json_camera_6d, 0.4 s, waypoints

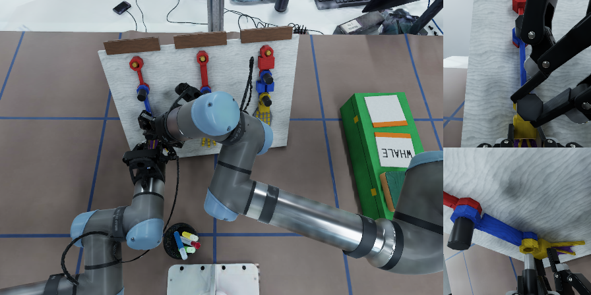R -194 -37 667, -62 8 78, 69 53 49, 21. L -203 -31 737, -12 -74 67, 99 -11 5, 30. Camera 797, 2 -35 -94
{"right": {"position": [-0.194, -0.037, 0.667], "rotation": [0.377, -0.841, 0.387, 0.690, 0.534, 0.488], "gripper": 0.021}, "left": {"position": [-0.203, -0.031, 0.737], "rotation": [-0.034, -0.668, -0.743, 0.992, -0.110, 0.053], "gripper": 0.030}}

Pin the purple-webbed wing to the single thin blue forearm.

{"right": {"position": [-0.194, -0.043, 0.675], "rotation": [0.378, -0.841, 0.388, 0.690, 0.535, 0.487], "gripper": 0.005}, "left": {"position": [-0.202, -0.031, 0.737], "rotation": [-0.037, -0.675, -0.737, 0.992, -0.113, 0.054], "gripper": 0.014}}
